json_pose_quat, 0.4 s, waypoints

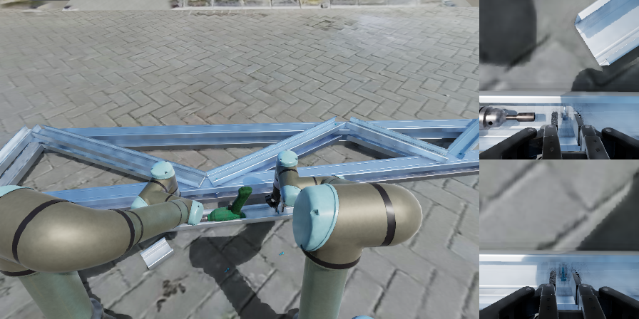R 521 -169 38, -1 0 -100, -9 100 0, 22. L 482 271 38, 0 1 -100, -9 100 1, 23. Camera -112 15 985, 71 -1 -71, -3 -100 -1
{"right": {"position": [0.521, -0.169, 0.038], "rotation": [0.003, 0.044, -0.999, -0.001], "gripper": 0.022}, "left": {"position": [0.482, 0.271, 0.038], "rotation": [0.001, 0.045, -0.999, -0.003], "gripper": 0.023}}

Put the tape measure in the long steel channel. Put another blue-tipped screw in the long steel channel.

{"right": {"position": [0.524, -0.269, 0.070], "rotation": [0.058, 0.318, -0.939, 0.116], "gripper": 0.041}, "left": {"position": [0.441, 0.228, 0.096], "rotation": [-0.002, -0.052, -0.999, 0.001], "gripper": 0.029}}
